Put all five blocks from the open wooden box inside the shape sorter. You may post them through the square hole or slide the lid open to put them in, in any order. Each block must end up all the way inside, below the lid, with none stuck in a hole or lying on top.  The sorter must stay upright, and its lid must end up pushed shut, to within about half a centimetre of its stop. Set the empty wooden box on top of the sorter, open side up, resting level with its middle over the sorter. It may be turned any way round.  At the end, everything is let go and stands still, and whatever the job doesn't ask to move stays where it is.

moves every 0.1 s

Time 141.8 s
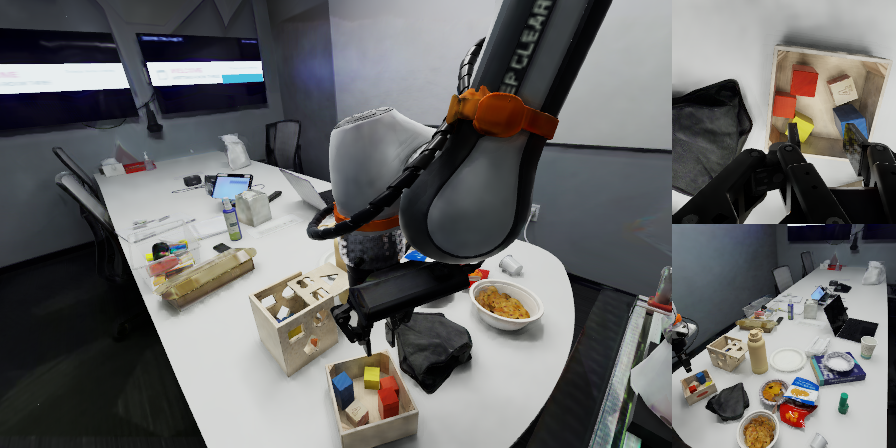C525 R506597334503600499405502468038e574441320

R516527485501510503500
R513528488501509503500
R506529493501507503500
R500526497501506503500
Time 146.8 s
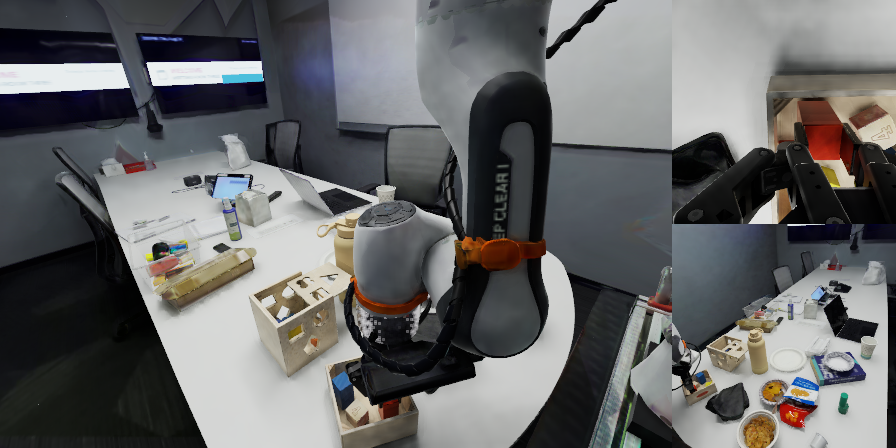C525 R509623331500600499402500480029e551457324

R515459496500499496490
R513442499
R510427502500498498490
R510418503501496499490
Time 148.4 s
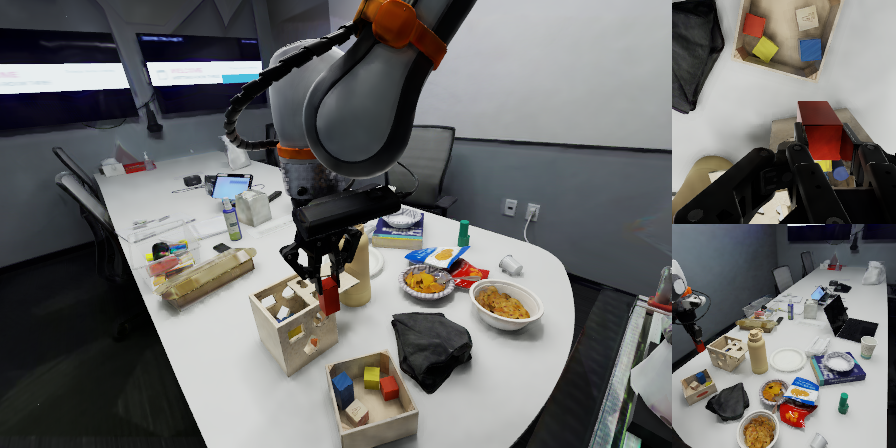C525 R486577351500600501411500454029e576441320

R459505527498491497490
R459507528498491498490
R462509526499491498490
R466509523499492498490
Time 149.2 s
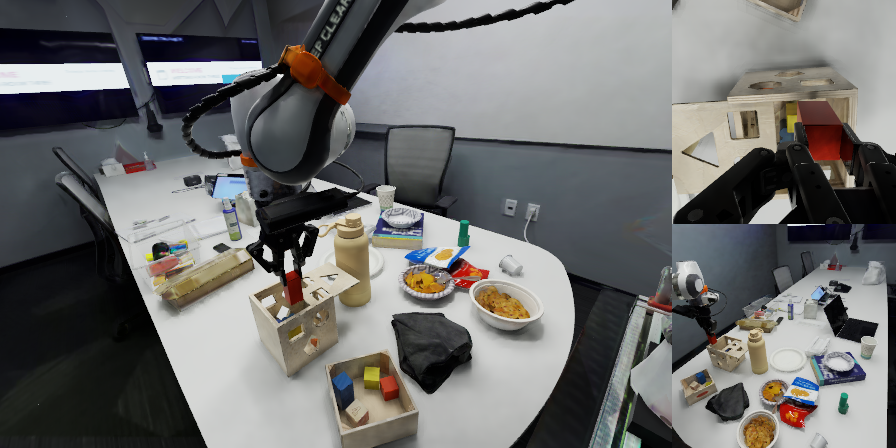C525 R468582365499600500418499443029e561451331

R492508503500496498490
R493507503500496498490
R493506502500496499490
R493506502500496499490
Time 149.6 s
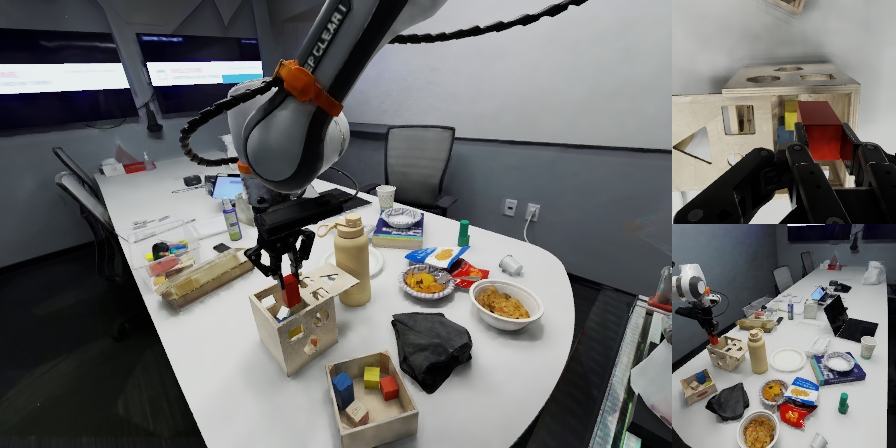C525 R466585366500600500419500441029e559453332

R493505502500497499490
R493506502500497500490
R494504502
R495502501
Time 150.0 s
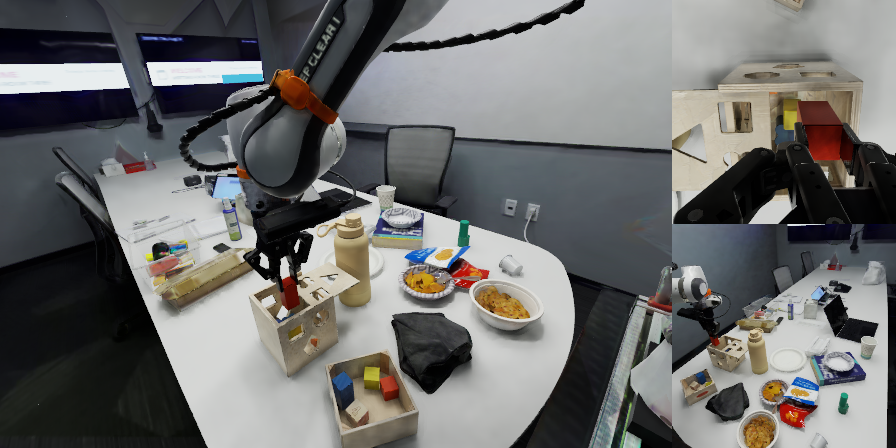C525 R465587367500600499420500440029e557455333

R496499500
R496498499
R497498498
R497498498
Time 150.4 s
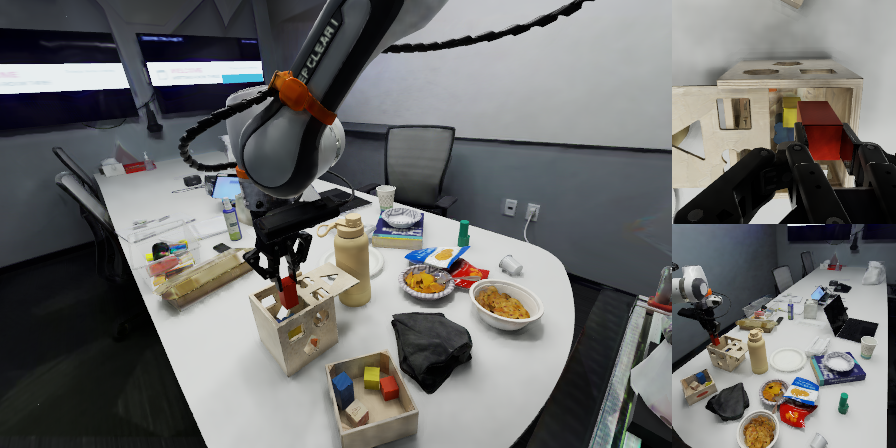C525 R464587368500600499421500439029e557455334

R498499497
R499499497
R500500498
hold
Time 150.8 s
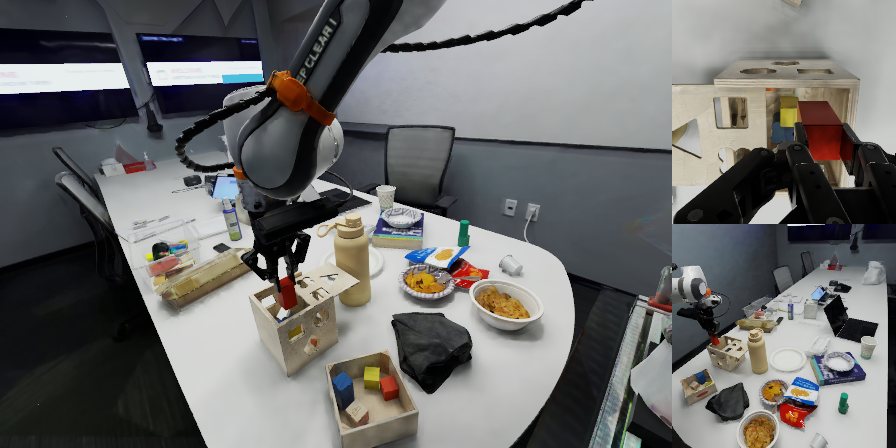C525 R464587367500600500421500438029e556455333

hold
hold
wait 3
R502509498
R504519498
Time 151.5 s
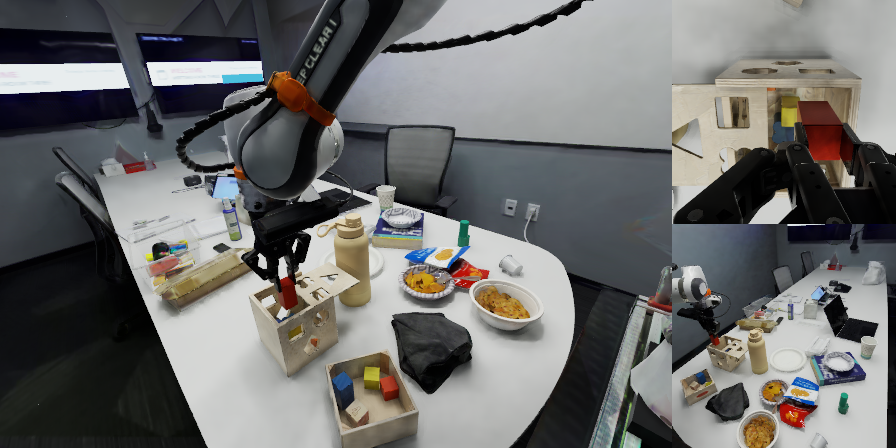C525 R464587367500600500421500438029e556455333

R504532498
R503542499
R502547499
R500549499
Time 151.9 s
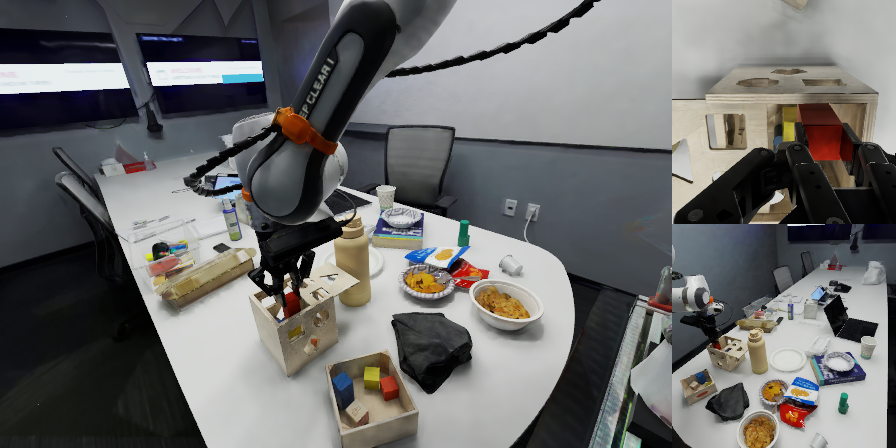C525 R465598367500600499421500439029e552459335

R499542500
R498535501
R496526502
R495519503
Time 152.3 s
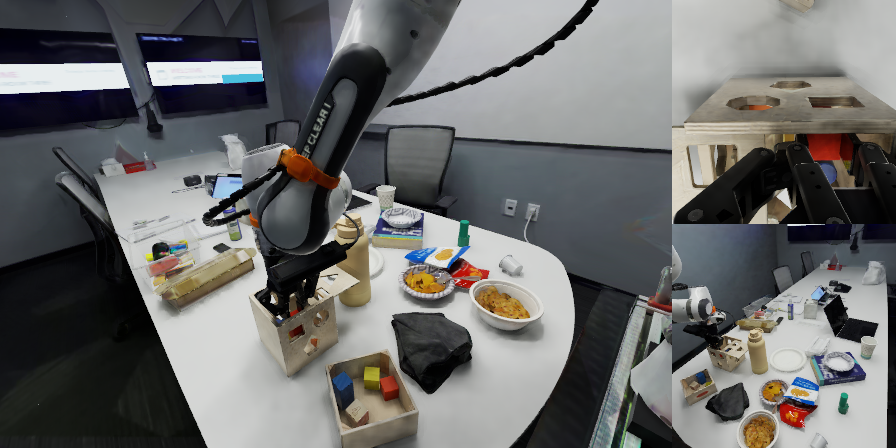C525 R466608366500600498421499439029e548465337

R495512503
R496507503
R497503503
R497502503
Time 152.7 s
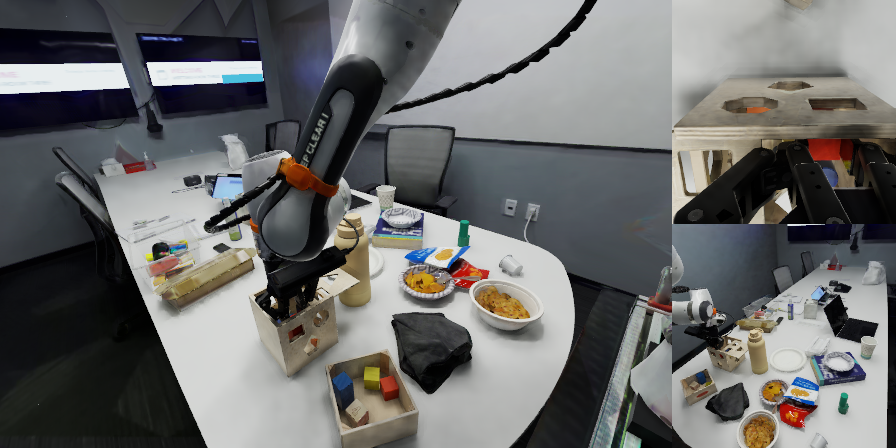C525 R465610366500600498421499439029e547466338

R498501503
R498501502
R498502502501500500514
R499502501501500500508
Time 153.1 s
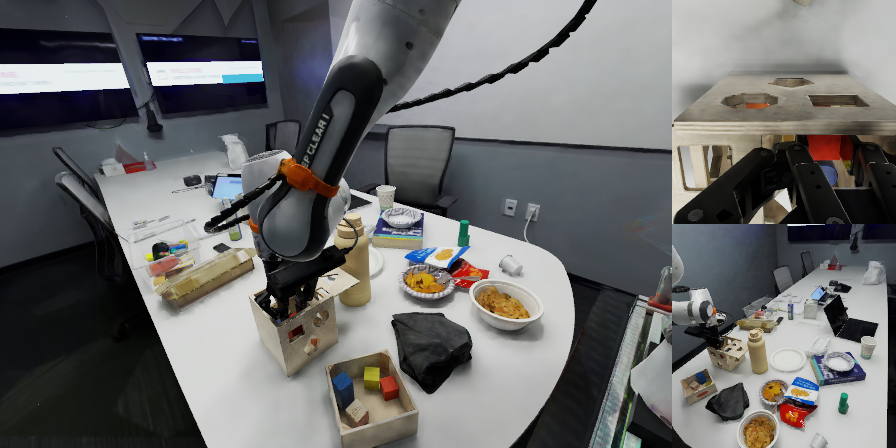C525 R465610367500600499422499438029e547466338

R499502501501501500508
hold
hold
hold
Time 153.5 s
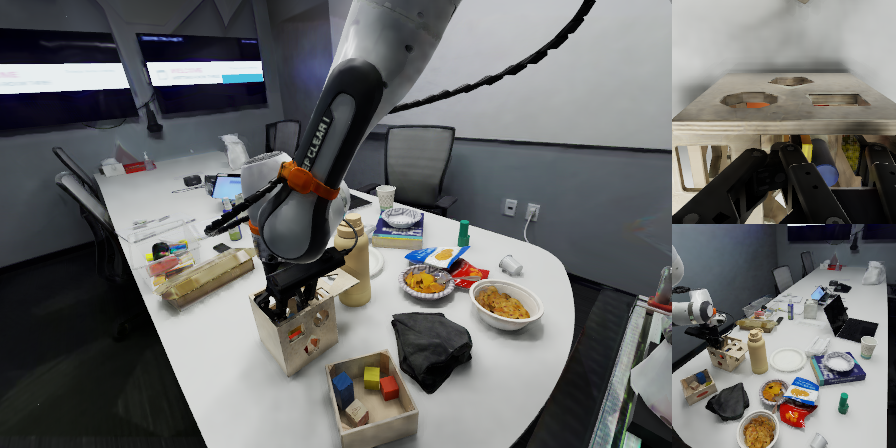C525 R465611367500600500421500438036e546467338

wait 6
R506498497499500498500
R512497494498500497500
R513486494498500497500
R514475493498500496500
R514458493498498496500
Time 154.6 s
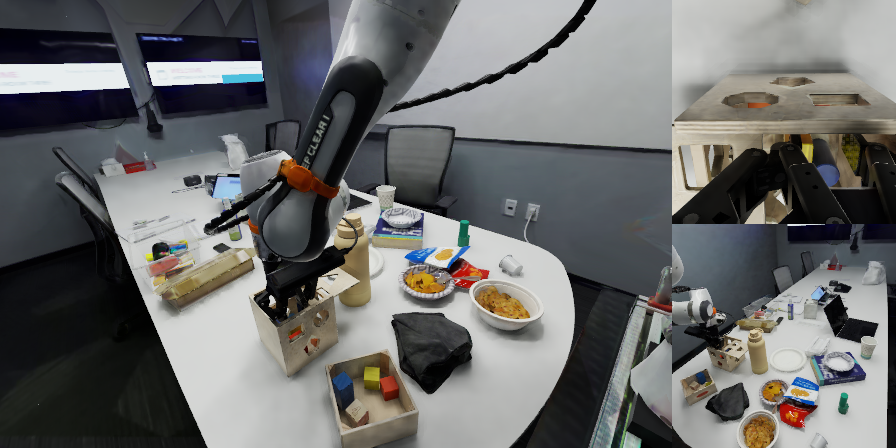C525 R465610367500600500421500439036e546466338

R514444493498496497500
R518445488498489498500
R523452483497481498500
R531466478497476498500
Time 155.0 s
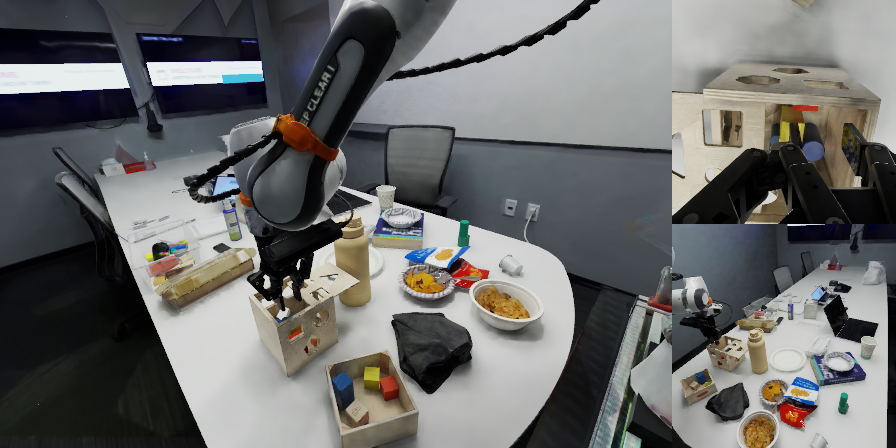C525 R465596366501600501427501431036e553459335

R535477476497473498500
R538484474497472498500
R538487474498471498500
R537488474498471499500
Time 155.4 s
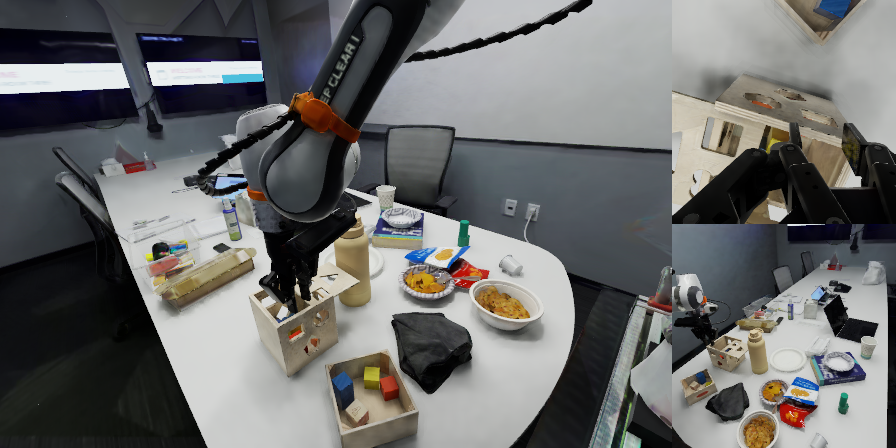C525 R472593359503600499447501415036e558454333

R536489475499471500500
R535490475499471500500
R536492476499471501500
R535494477499471501500
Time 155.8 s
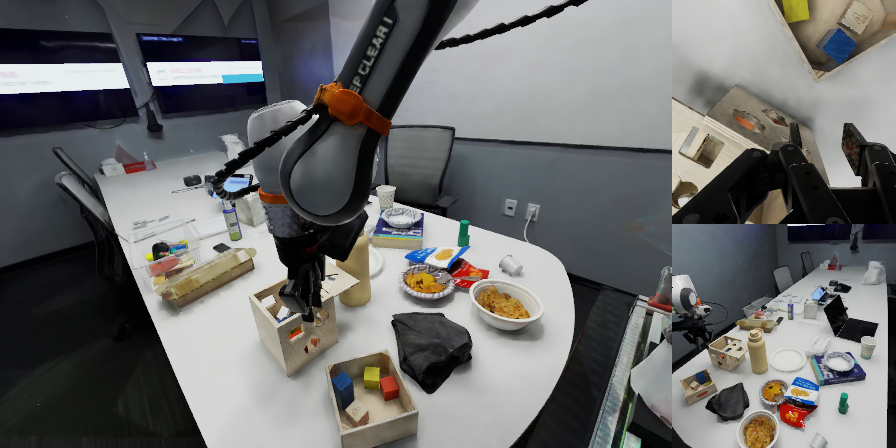C525 R478592353503600499468500405036e562450331

R534497478499470501500
R532501480500470501500
R530504481500471501500
R527510483500471502500
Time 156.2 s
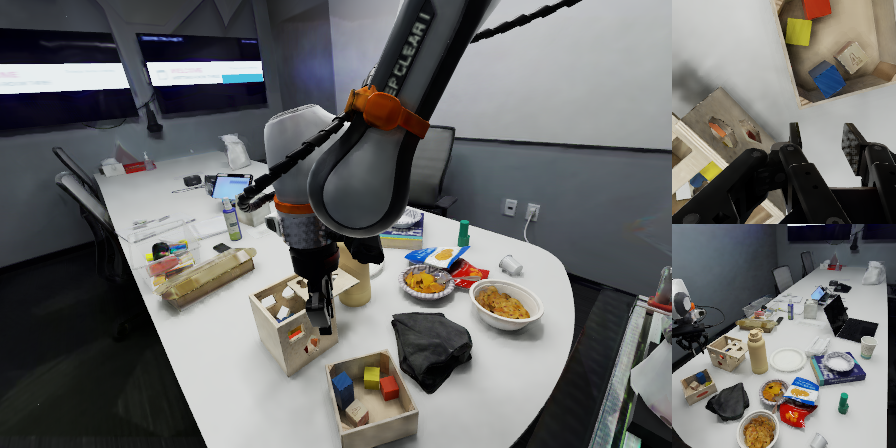C525 R484594347503600499495499400036e565448329

R524514485500471502500
R521520488500471502500
R518526489499471501500
R512532491499473501500
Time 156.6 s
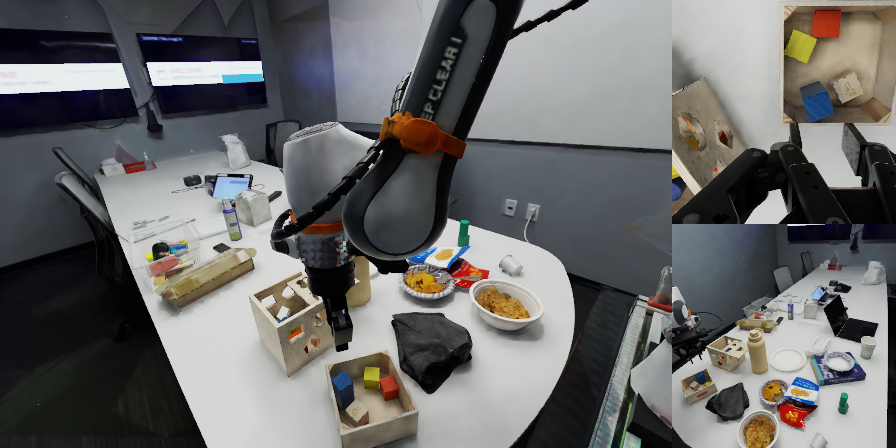C525 R490601342502600501525500403036e564449330

R508535493498476501500
R505534496498479501500
R503526499498485501500
R501521501499488501500
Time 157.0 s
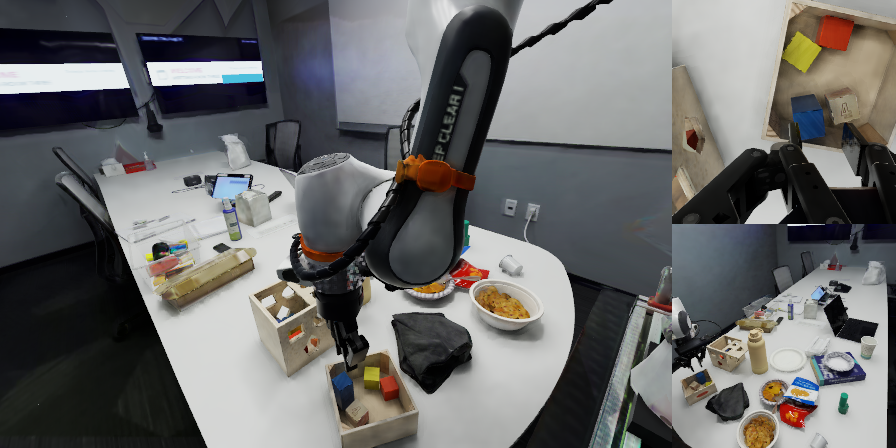C525 R492610340502600500541499409036e559453334

R498516502499490501500
R496514502500491501500
R496513502500492501500
R496512502500492501500
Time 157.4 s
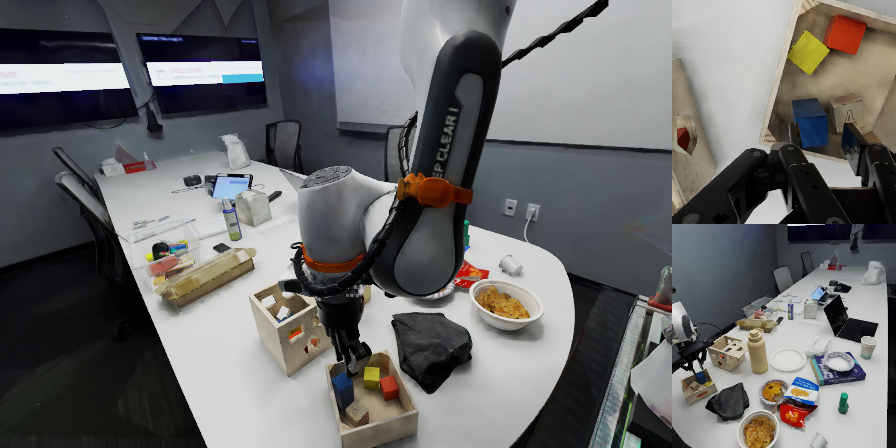C525 R492613341501600500546500411036e557455335

R497511502500493501500
R497511502499493501500
R497510502499493501500
R498508502499494501500
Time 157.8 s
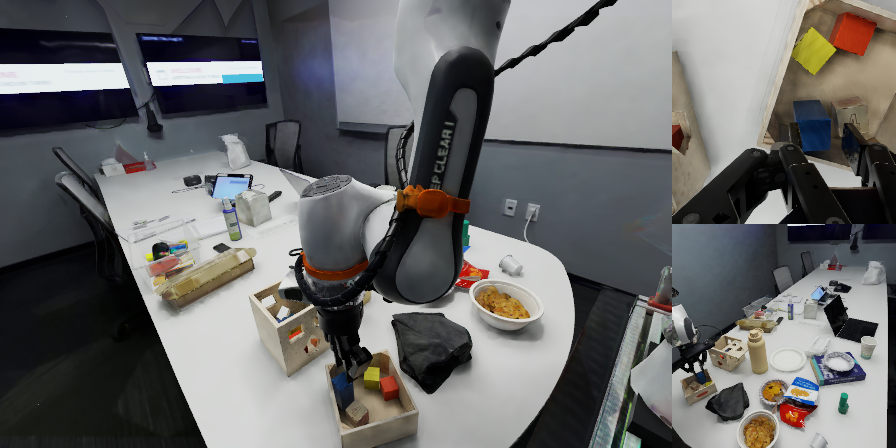C525 R491617340501600500551500414036e555458336

R498505502500496501500
R499502502500497501500
R499501502500497501500
R499500502
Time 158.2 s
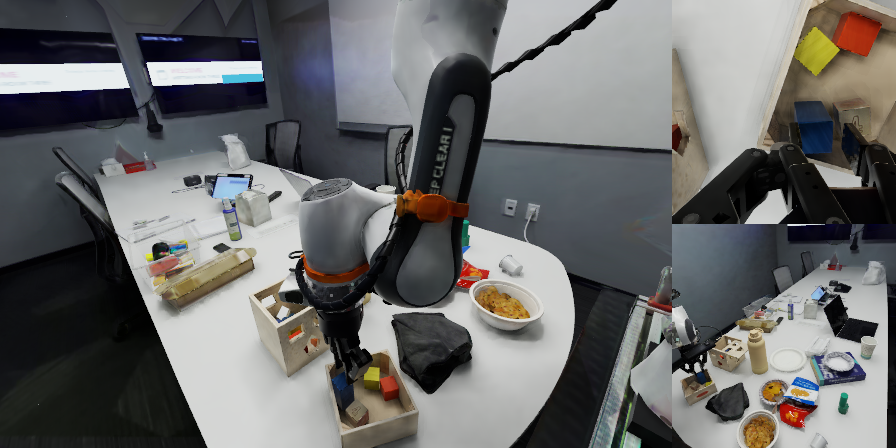C525 R491618341501600500552500414036e554458337

R499500502
hold
hold
hold
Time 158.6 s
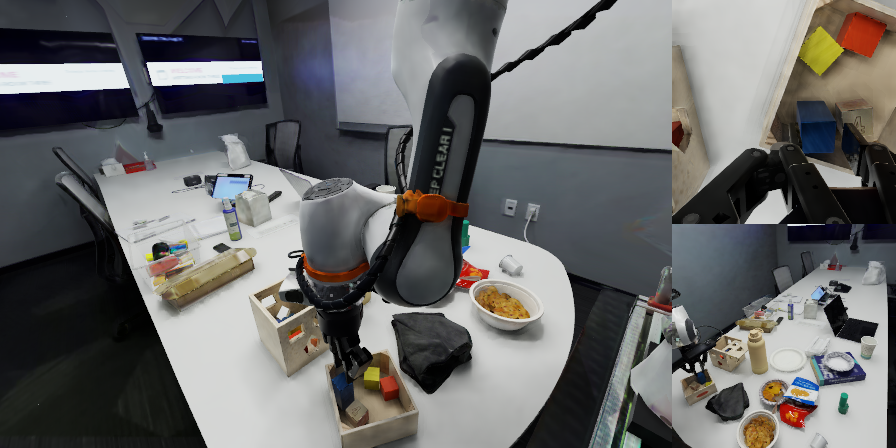C525 R491618341500600500553500415036e554459337

hold
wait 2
R500506499
R501512498500499500500
R500515498
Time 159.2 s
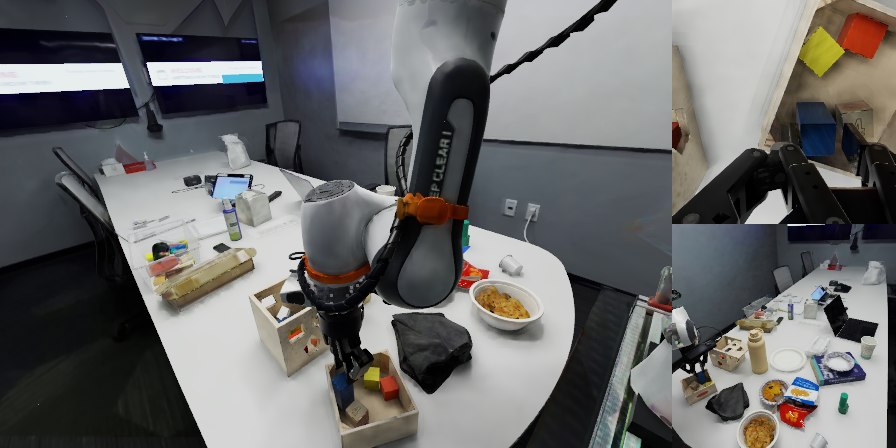C525 R491619341500600500554500416036e553459337

R500516498
R498513499
R498510500
R497507500
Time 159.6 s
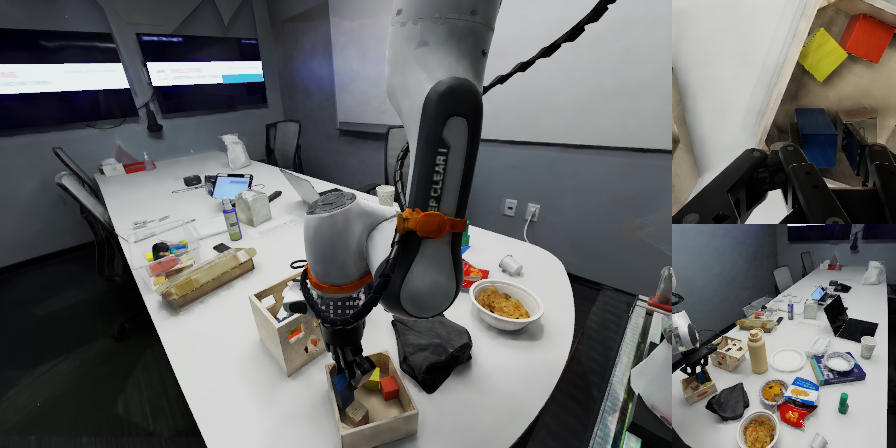C525 R492623341500600499555500417036e551462338

R498505500
R498503500
R498501499
hold
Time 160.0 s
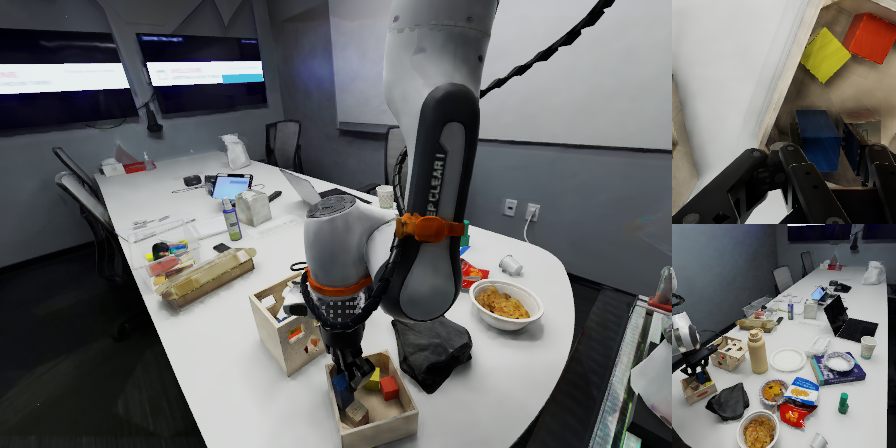C525 R491624341500600500556500417036e550463338

hold
R499500499500501500464
R500500500500502500464
R500500500500501500468
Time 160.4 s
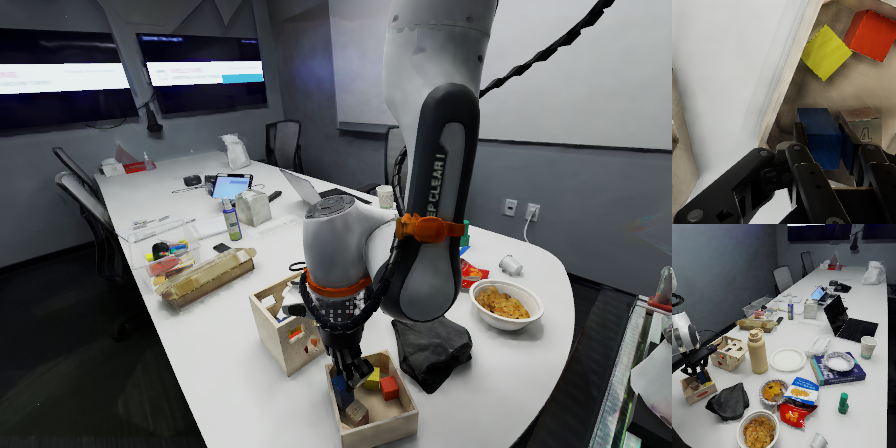C525 R491624341500600500555500417029e550463338

R500500500500501500472
R500500500500501500472
R500500500500500500472
hold
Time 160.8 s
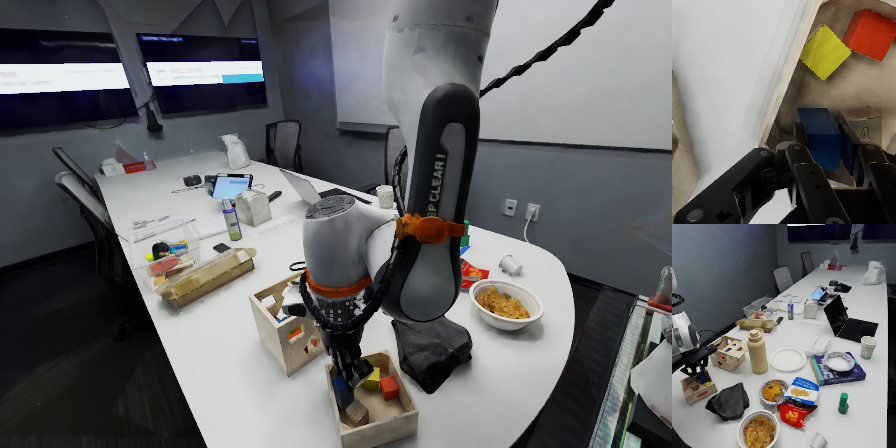C525 R491624341500600500555500416029e550462338

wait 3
R506499498500500498490
R512498497499500497490
R514487496499500496490
R515475496499500496490
R515457496499500496490
R513440498500500497490
R513426500
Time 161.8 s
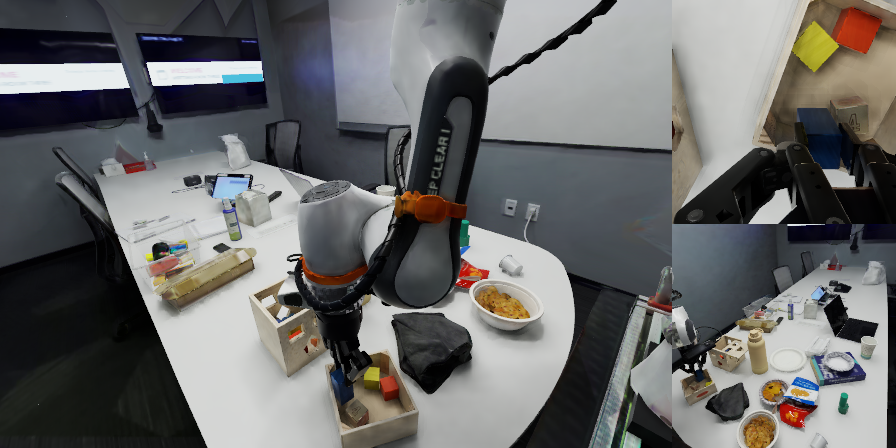C525 R491618340501600499554498416029e554459338

R514419501500498497490
R511416505500497497490
R508416509500496497490
R498424518500495498490
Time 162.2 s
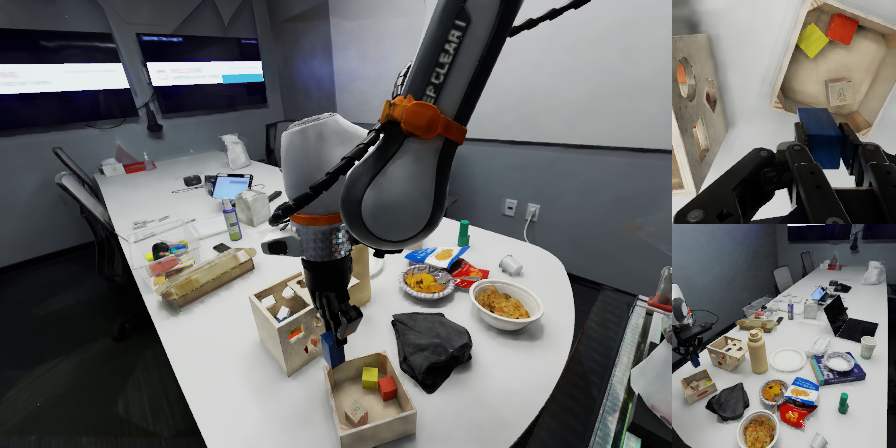C525 R488594342501600499554499416029e568447331

R488432525500495498490
R479452528499495498490
R474468528498496498490
R471482526497496498490
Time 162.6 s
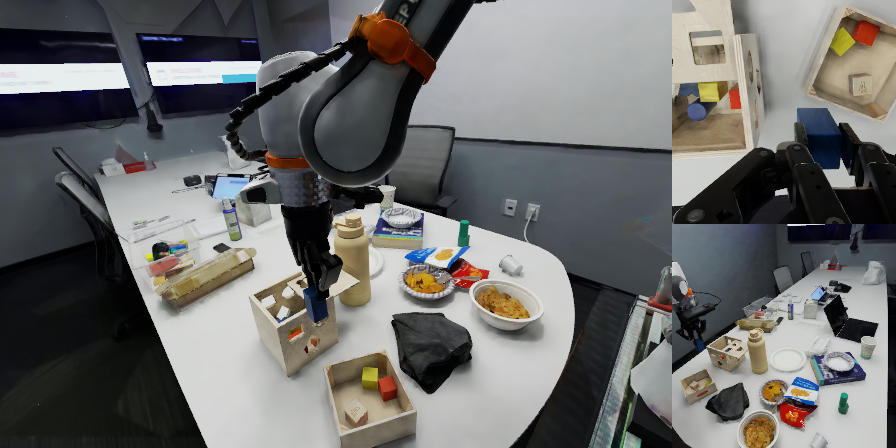C525 R481579352500600503557502418029e573443327

R469493526496496497490
R466500528496496497490
R464504530496496497490
R462508530497496498490
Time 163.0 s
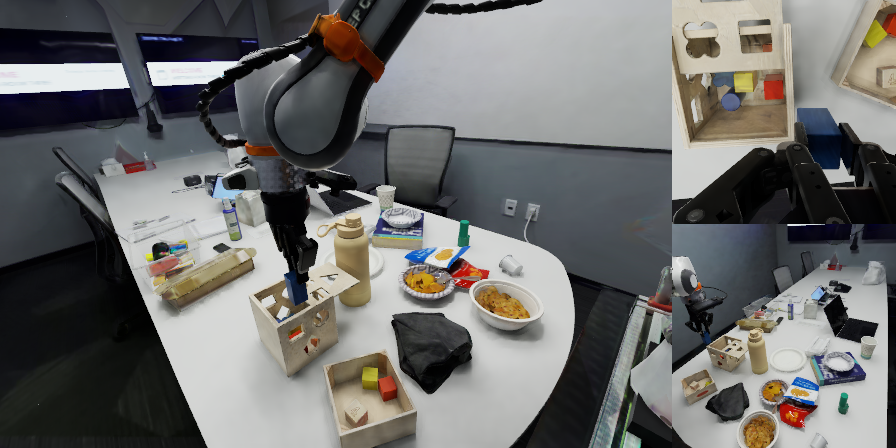C525 R473577360500600502557501418029e569447333

R464510528497495498490
R467511523497495498490
R472510518498495498490
R481506510498496497490
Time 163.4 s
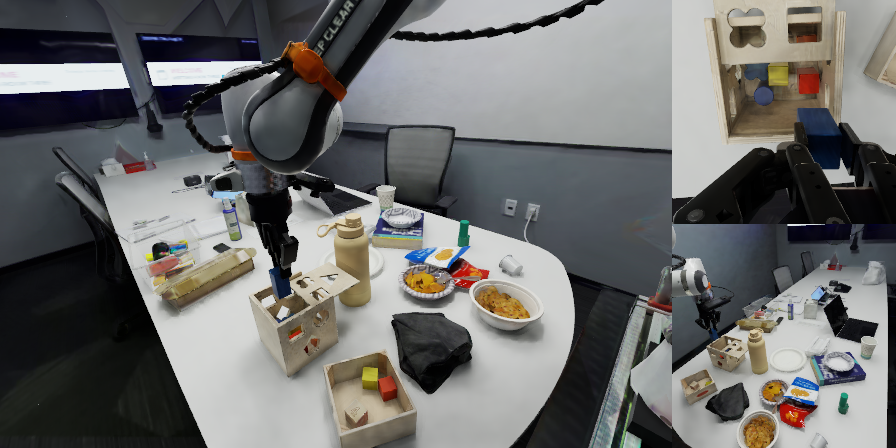C525 R463580369499600501558501419029e562454340

R486508506498496498490
R490508503498496498490
R493509502499496498490
R494509502499496498490
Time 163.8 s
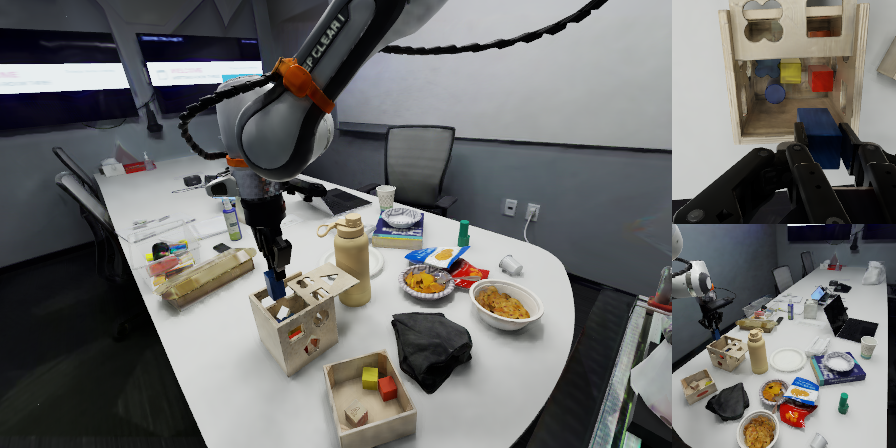C525 R459583372500600500559501419029e559458343

R494508501499496498490
R494507501499496499490
R494506501499496499490
R494506501499496499490
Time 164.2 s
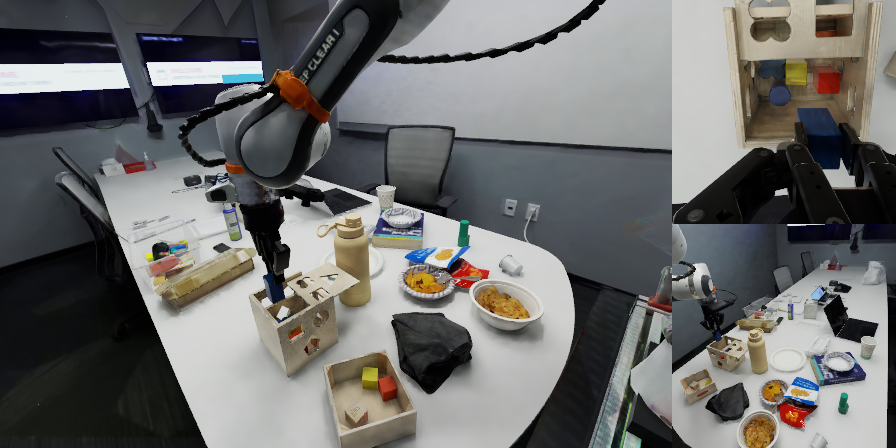C525 R458586373500600501559500419029e557460344

R495504500499496500490
R496502498499497500490
R497500498499497500490
R498498497499497500490
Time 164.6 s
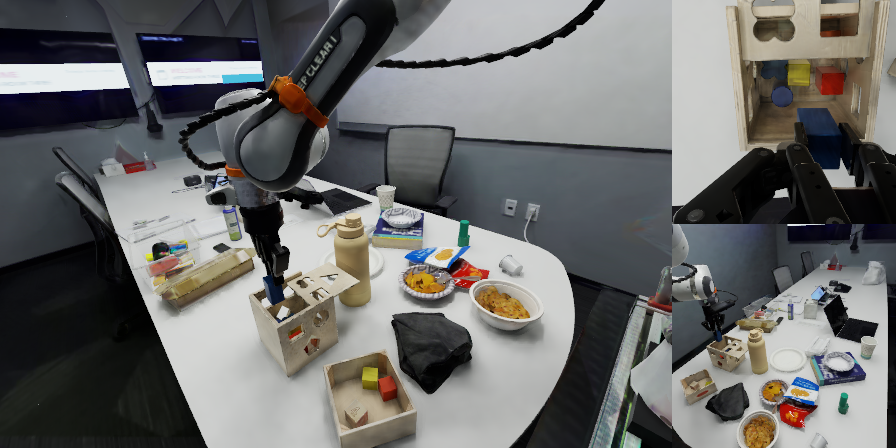C525 R458587374500600500559500419029e556461345

R498498497500497500490
R498498497499497500490
R498498497
R499499498
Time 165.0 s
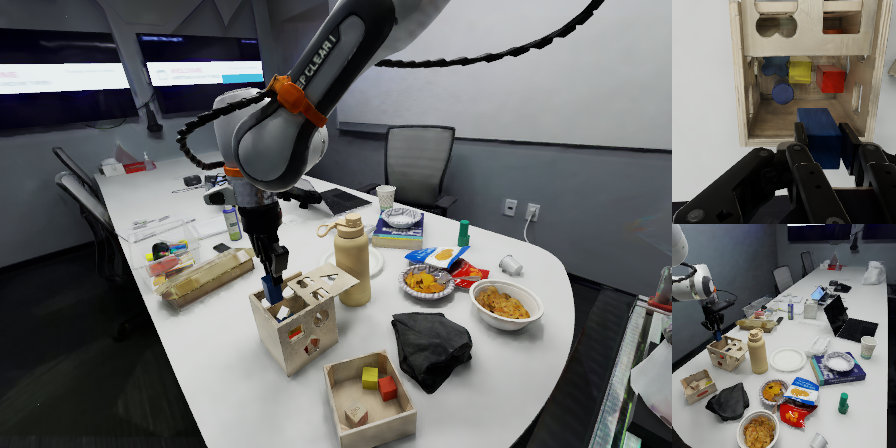C525 R457587373500600501561501421029e556461345

hold
hold
R501500498
R501500498
